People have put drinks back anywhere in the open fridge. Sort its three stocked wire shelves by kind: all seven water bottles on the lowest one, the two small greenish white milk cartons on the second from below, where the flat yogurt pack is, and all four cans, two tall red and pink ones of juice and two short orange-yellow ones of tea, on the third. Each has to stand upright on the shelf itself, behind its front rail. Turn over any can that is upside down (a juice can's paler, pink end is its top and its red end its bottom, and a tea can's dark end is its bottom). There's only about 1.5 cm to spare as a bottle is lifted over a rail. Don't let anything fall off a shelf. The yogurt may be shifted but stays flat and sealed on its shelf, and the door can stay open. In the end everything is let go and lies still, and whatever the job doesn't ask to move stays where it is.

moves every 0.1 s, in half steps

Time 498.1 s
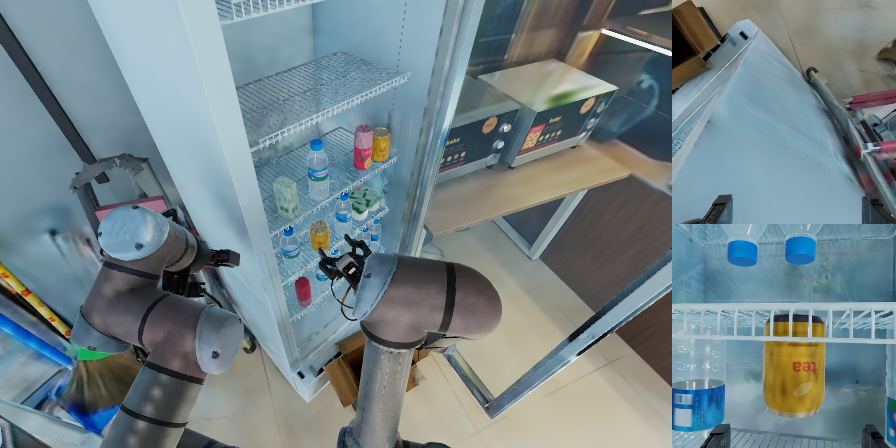C547 R494688411445500584416501445088 L430652362499588548400498501087

R433544597
R440532587
R447522577
R462512553
R475506535
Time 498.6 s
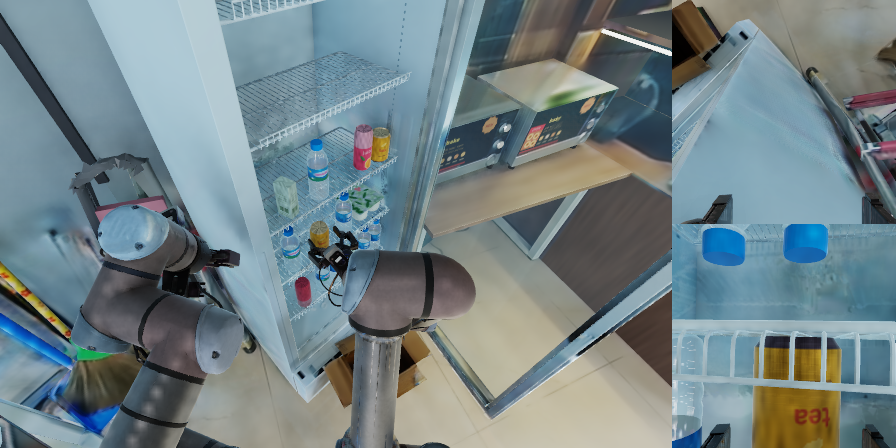C547 R486693423445500584416501445088 L430652362499588548400498501087

R484504519
R491502509
R495502506499500502460
R496500503499500502460
R497500501499500502460
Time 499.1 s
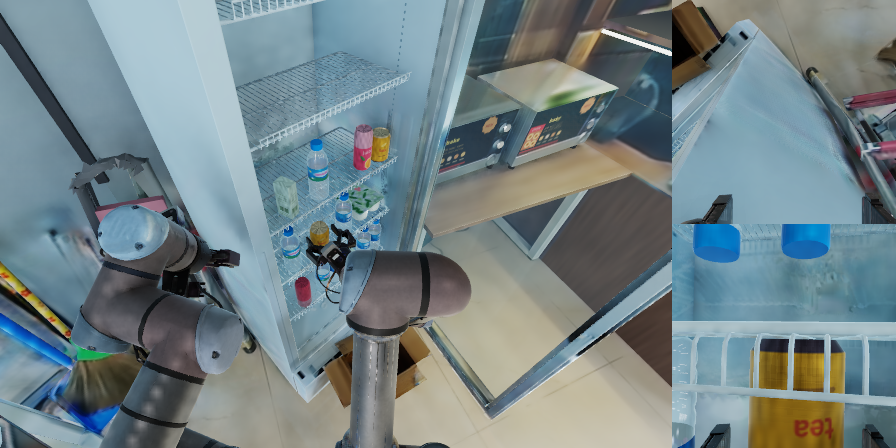C547 R485693425445500584416500445082 L430652362499588548400498501087

hold
R501494498500500500460
R501486498500500500460
R501464498500500500460
R501444498500500500460
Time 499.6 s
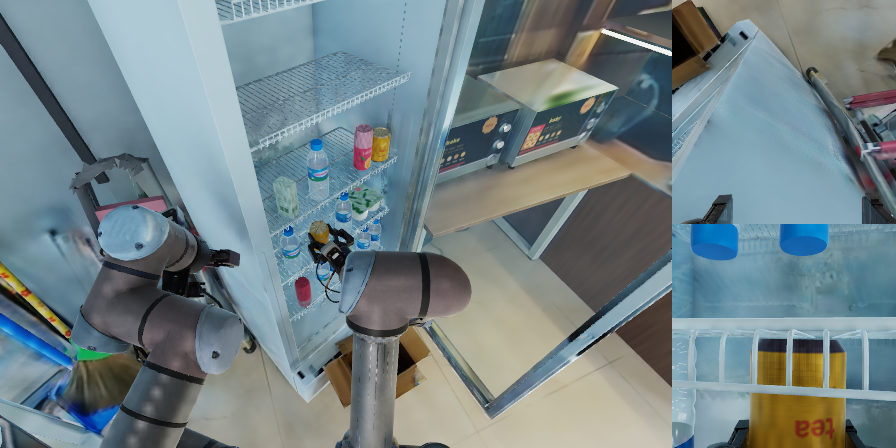C547 R485692425446500584416500446062 L430652362499588548400498501087

R501440498
R501444498
R501460498
R501474498
R501484498
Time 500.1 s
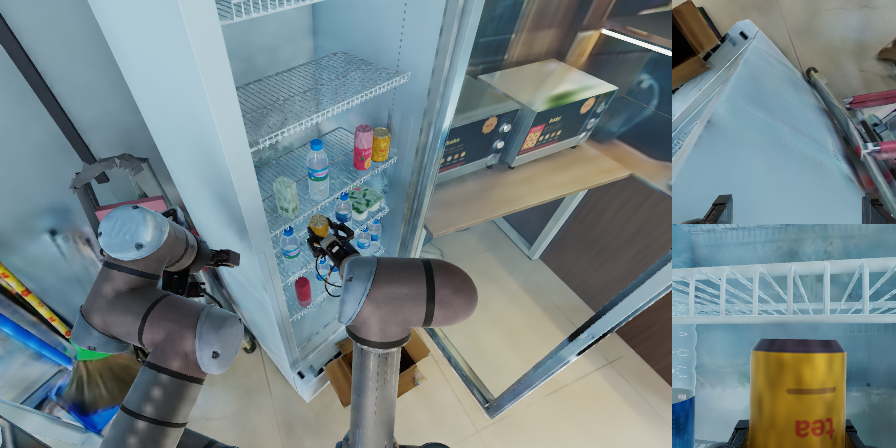C547 R485685425446500584416499446062 L430652362499588548400498501087

R501490498
R501492498
R501496498
hold
hold
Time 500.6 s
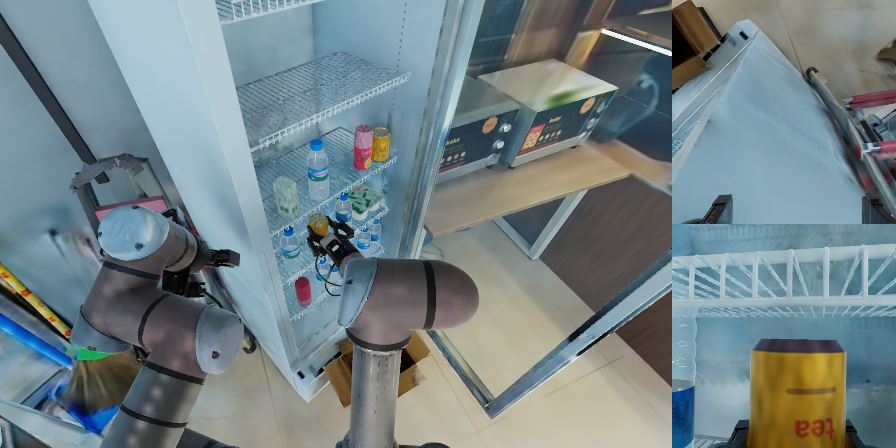C547 R485684425445500584416500445062 L430652362499588548400498501087

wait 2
R505502494
R510502489
R533496467
R556488447
R588452430500498500490
R613418423
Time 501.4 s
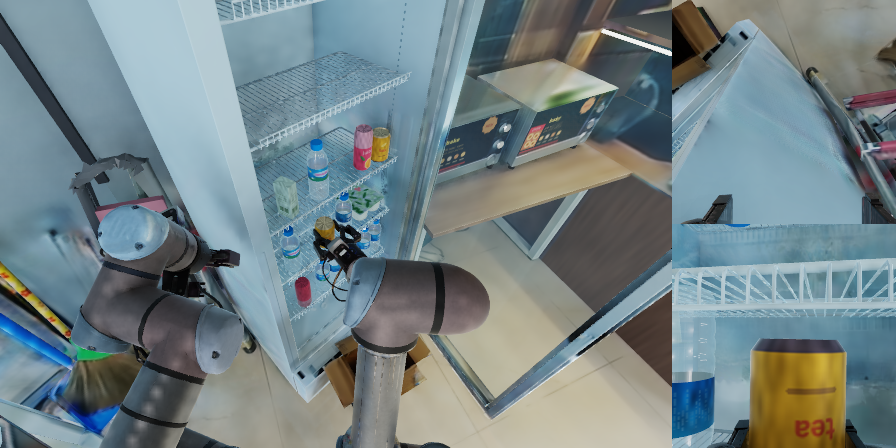C547 R491682420445500584416500445062 L430652362499588548400498501087

R627372431500494500490
R635338442500492500490
R620312470500492500490
R605296494500490500490
R585290516500490500490
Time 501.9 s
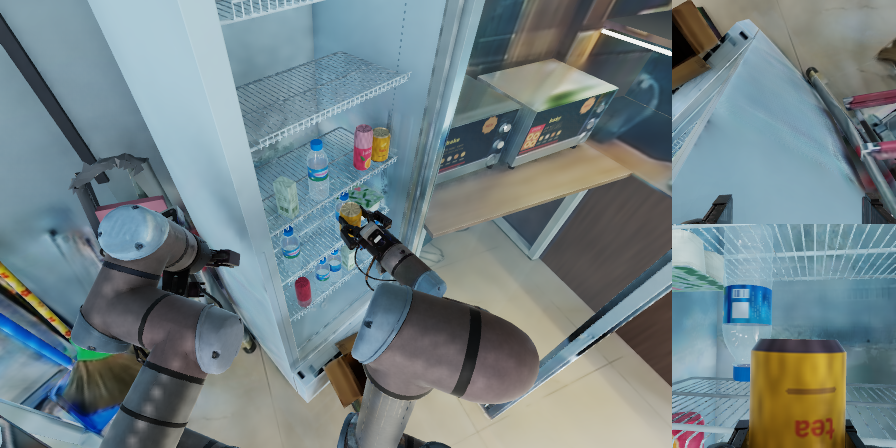C547 R510658413442500582418500442062 L430652362499588548400498501087

R573286532500490500490
R556310535500492500490
R542334537500494500490
R514382546
R490422555
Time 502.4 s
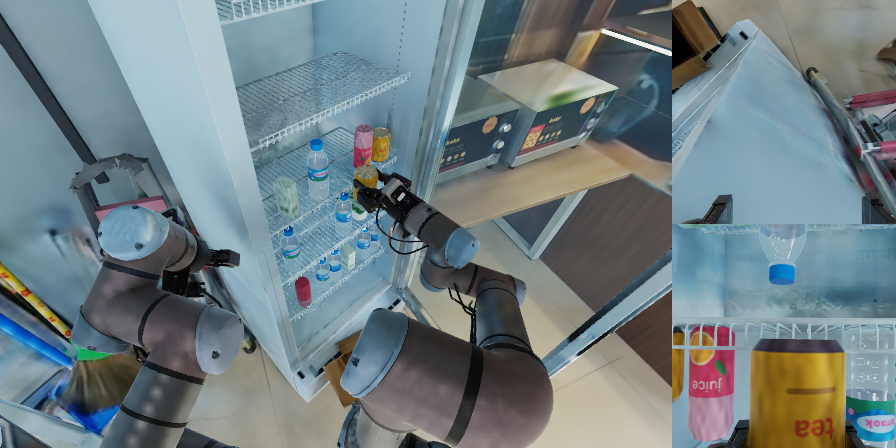C547 R518632419439500579421500439062 L430652362499588548400498501087

R462454573
R442478588
R428490599
R421496604
R428502592
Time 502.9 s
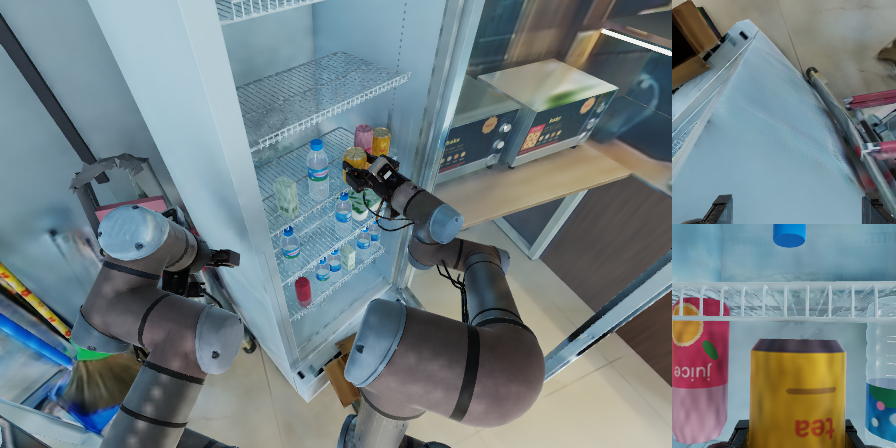C547 R510627431439500579421500439062 L430652362499588548400498501087

R439506580
R457520555
R472534536
R484544521
R490550511
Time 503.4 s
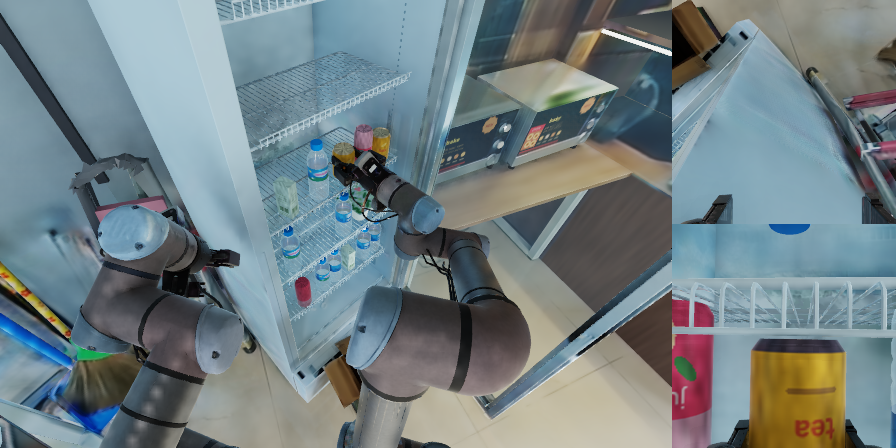C547 R504631439439500579421500439062 L430652362499588548400498501087

R495544506
R498538504
R498526504
R499516502
R499510502
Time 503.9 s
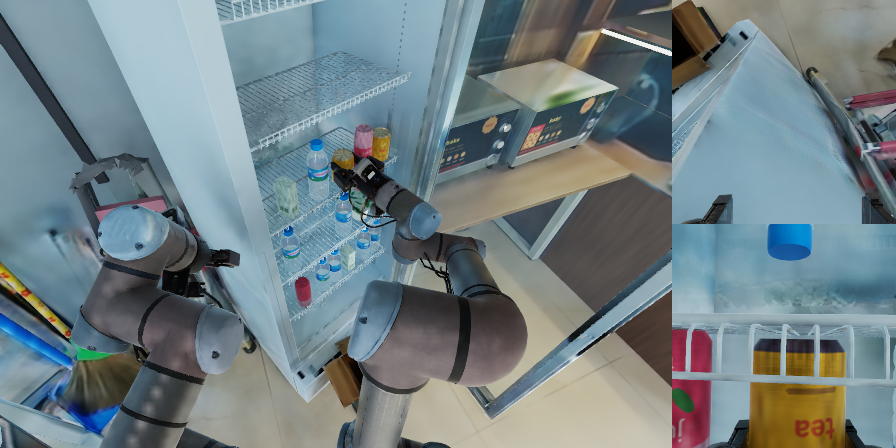C547 R503635440439500579421500439062 L430652362499588548400498501087

R499506502
R499504502
R499504502
R499504502
hold
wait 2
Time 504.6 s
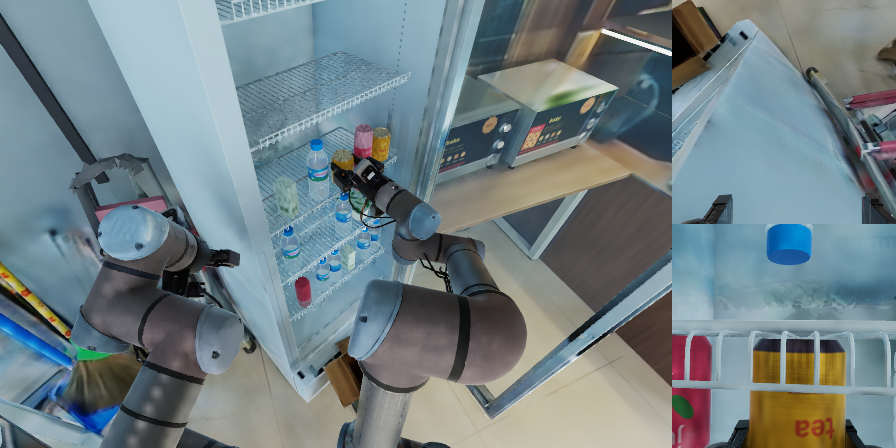C547 R503636440439500579421500439062 L430652362499588548400498501087

hold
hold
R500498500501500498515
R501498498501500498515
R506498492501500498515
R511498485500500500515
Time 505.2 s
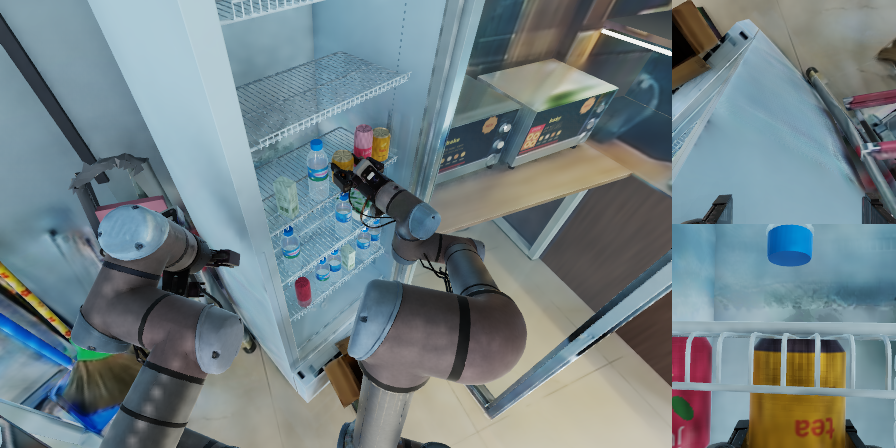C547 R503636440439500579421500439070 L430652362499588548400498501087

R527496451500500500515
R543494421
R529484377
R510474346500504500500
R462462330500506500500
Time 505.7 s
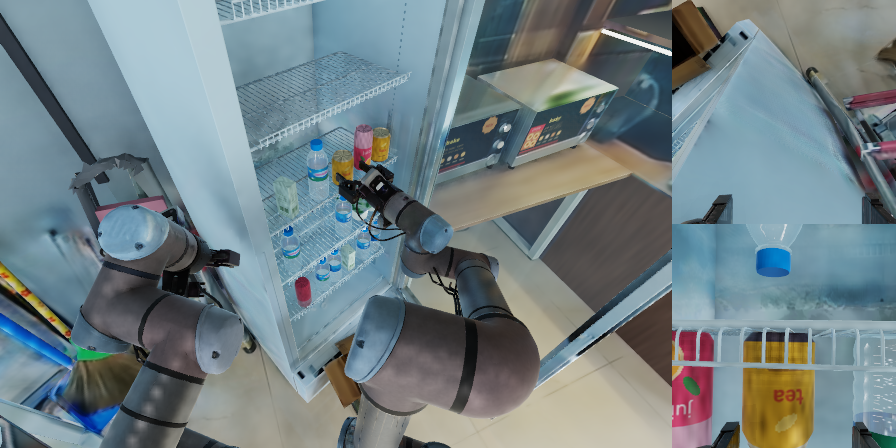C547 R507635426439500579421500439077 L430652362499588548400498501087

R420454326500508500500
R385448330500510500480
R364446333500510500480
R364448346500510500480
R371450356500510500490
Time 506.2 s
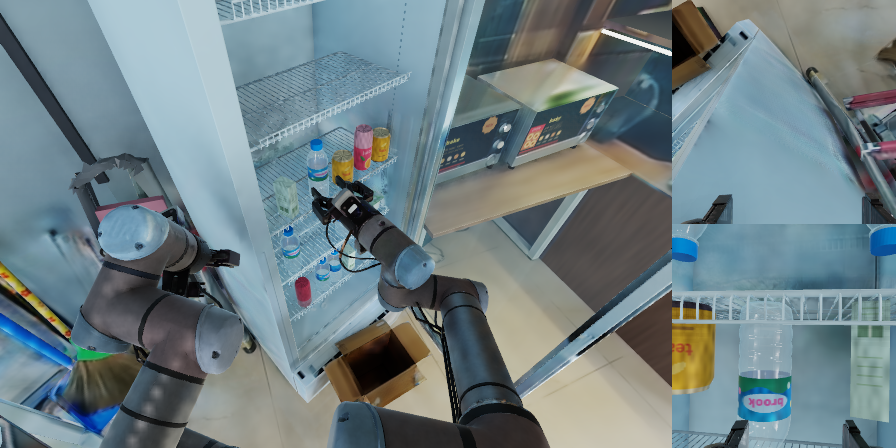C547 R490627402443500582418500443061 L430652362499588548400498501087

R399462389500508500491
R428472418
R456482448
R476490471
R487494485
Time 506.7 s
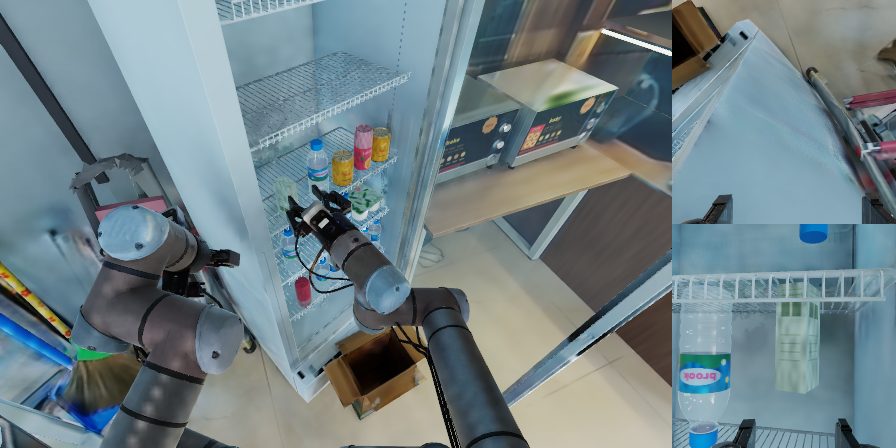C547 R480623390445500584416500445057 L430652362499588548400498501087

R494498493
R497498496
hold
hold
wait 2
R499504506500494500513
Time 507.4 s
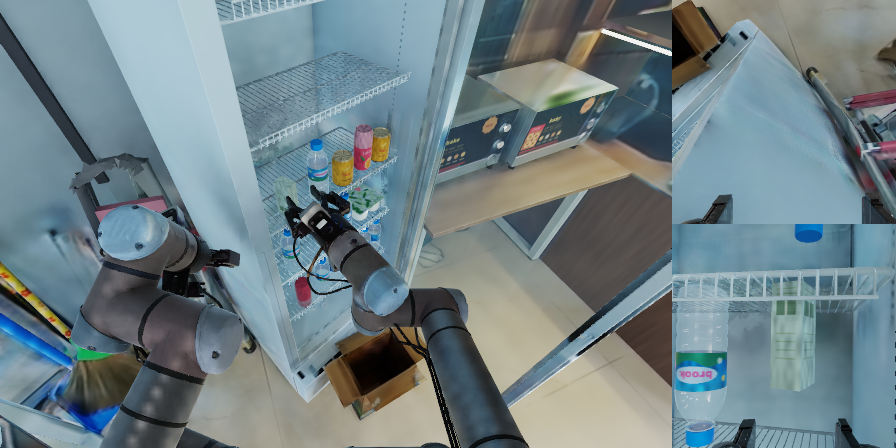C547 R479622389446500584416500446057 L430652362499588548400498501087

R497508512500490500513
R484520534500486500513
R470532555500482500513
R452542575500486500500
R440550587500490500500
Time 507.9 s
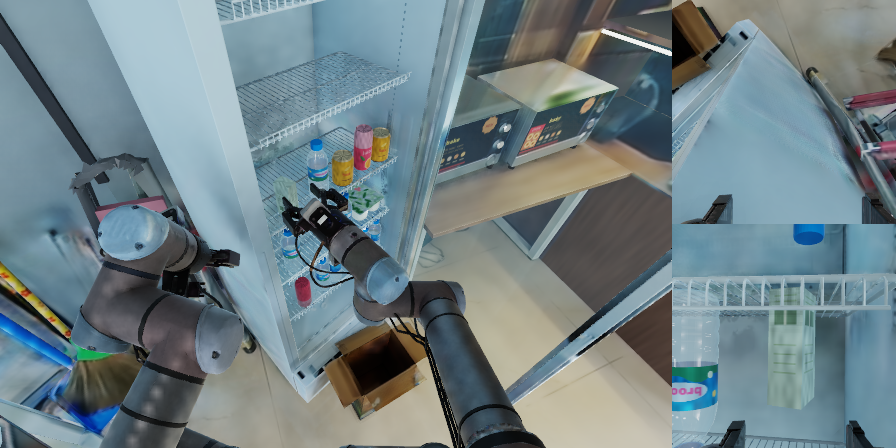C547 R476626395440500580420500440070 L430652362499588548400498501087

R434544590
R432538590
R444524573
R459516556
R472508536
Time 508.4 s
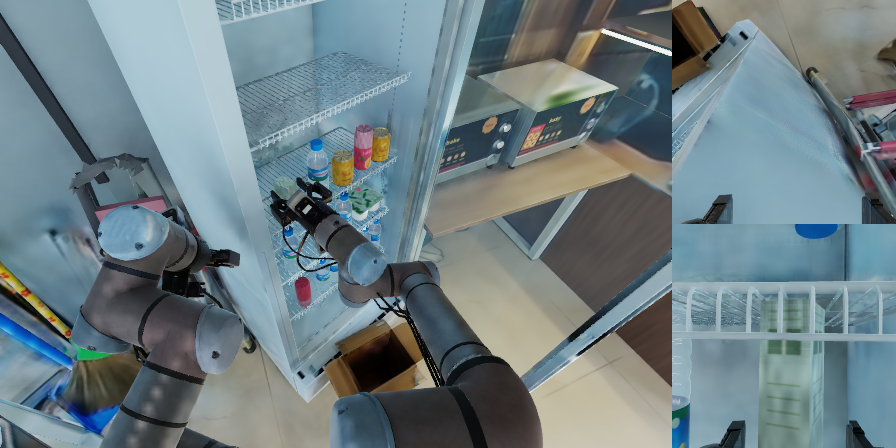C547 R467631406439500579421500439070 L430652362499588548400498501087

R485504522
R491502514500500500460
R496502509500500500460
R497500505500500500460
R499500502
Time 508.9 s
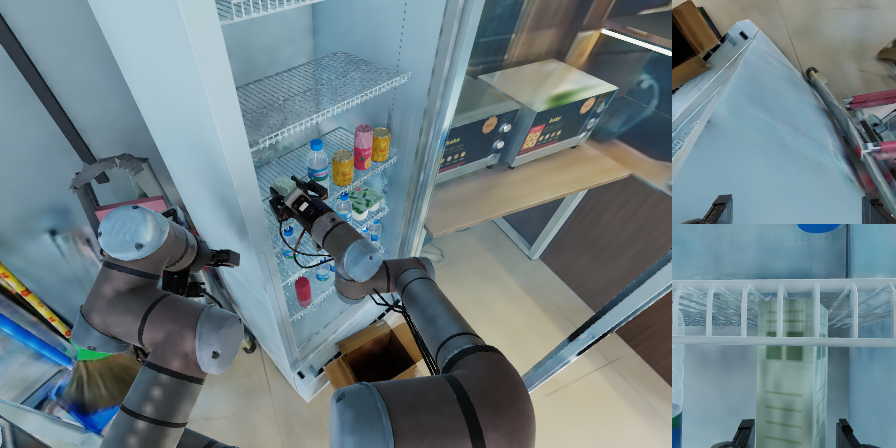C547 R466631408439500579421500439050 L430652362499588548400498501087

R499494502500500500460
R500486500500500500460
R500466500500500500469
R501444498500500500469
R501440498502500501470
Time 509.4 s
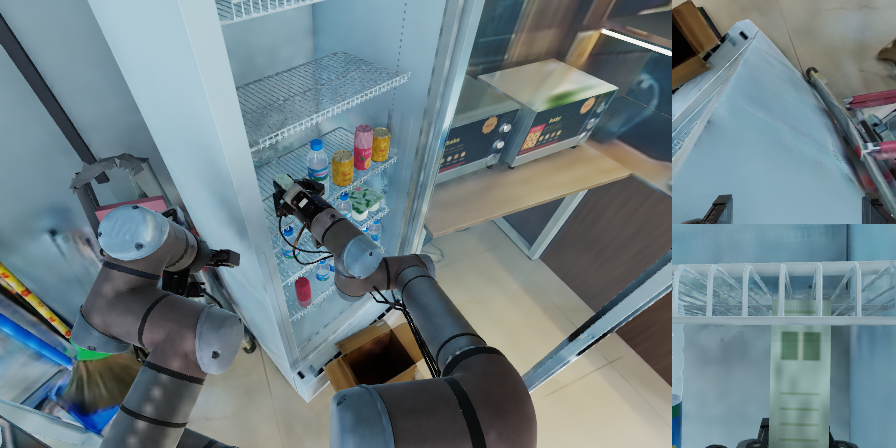C547 R466628409439501579421500439031 L430652362499588548400498501087

R501444498
R501460498
R501474498
R502484496
R502492496
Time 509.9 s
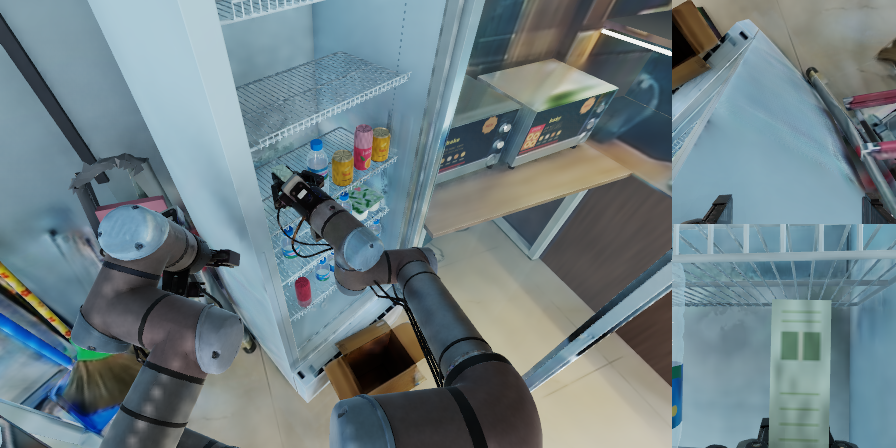C547 R466623409439500579421500439031 L430652362499588548400498501087

R502494496
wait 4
R499504502
R499504502
hold
R499504502
R499504502
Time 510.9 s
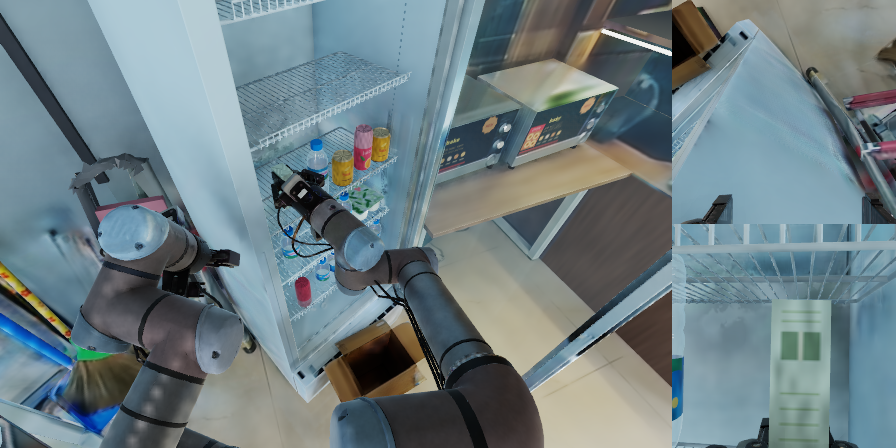C547 R466622408439500579421500439031 L430652362499588548400498501087

hold
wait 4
R505500494
R510500489
R532500464
R554496441
